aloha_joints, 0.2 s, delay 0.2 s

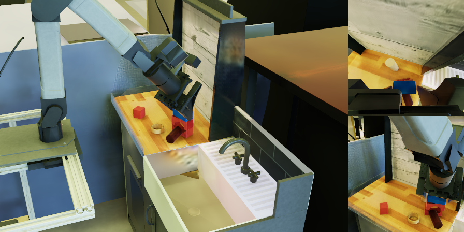R joints -7 93 45 -1 -17 -18, 371 -6 169, 65 22 -72, 31 -95 0, 73. Camera -40 -1031 761, 31 82 -48, 93 -36 0
[-0.114, 1.627, 0.791, -0.024, -0.295, -0.315, 0.99]

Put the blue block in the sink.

[-0.113, 1.627, 0.793, -0.019, -0.294, -0.306, 0.45]
